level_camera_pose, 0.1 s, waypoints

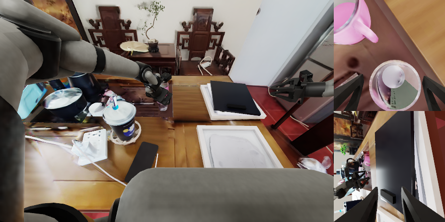R 479 313 430, -69 45 57, 48 87 -11, 31. L -21 417 488, 30 87 39, 80 0 -60, 81. Base. Camera 432, 0 72 69, 100 0 0
R620578358431545557548587489031 L495604372530587539580500440081 B500500500

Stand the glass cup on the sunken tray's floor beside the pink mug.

R620578358431545557548587490032 L495604371530587539580499440082
